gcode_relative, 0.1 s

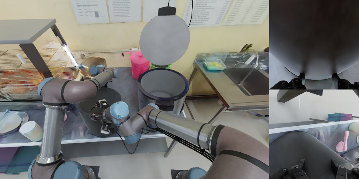R 287 230 236, 27 54 -80, -9 84 54, 59. L 576 291 64, -65 -11 -75, -19 98 2, 61. Camera -85 -9 916, 69 3 -72, 4 -100 0

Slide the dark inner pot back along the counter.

T1 G91 G1 X-4.5 Y-0.8 Z0.5 A0.0 B0.0 C0.0 S59.8
T2 G91 G1 X-4.4 Y-0.8 Z0.7 A0.0 B0.0 C0.0 S60.3
